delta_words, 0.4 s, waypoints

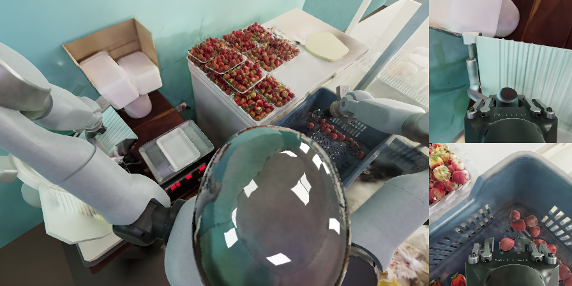R 515 830 631, 0 89 46, 100 0 0, 50. L -508 743 502, -36 85 39, 74 52 -44, 35. Camera 1045, 0 87 50, 100 0 0

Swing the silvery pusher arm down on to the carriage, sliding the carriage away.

R right 0 open 1 L left 10 up 8 away 8 tipaway 1 tipleft 1 open 25
